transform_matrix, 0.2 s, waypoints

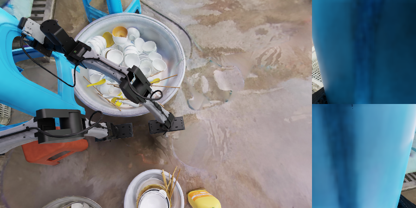R 382 395 596, 43 90 -11, 90 -41 14, 44. L 85 630 599, 80 59 -13, 58 -81 -11, 44. Camera -105 -18 1129, 27 -10 -96, -14 -99 6
right matrix: -0.077 0.900 0.430 0.382 0.163 -0.414 0.896 0.395 0.984 0.138 -0.115 0.596; gripper: 0.044
left matrix: 0.168 0.580 0.797 0.085 -0.018 -0.806 0.591 0.630 0.986 -0.113 -0.125 0.599; gripper: 0.044

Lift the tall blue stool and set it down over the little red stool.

right matrix: -0.162 0.933 0.321 0.313 0.051 -0.317 0.947 0.422 0.985 0.170 0.003 0.678; gripper: 0.005
left matrix: 0.202 0.588 0.784 0.006 -0.202 -0.758 0.620 0.619 0.958 -0.283 -0.034 0.663; gripper: 0.003
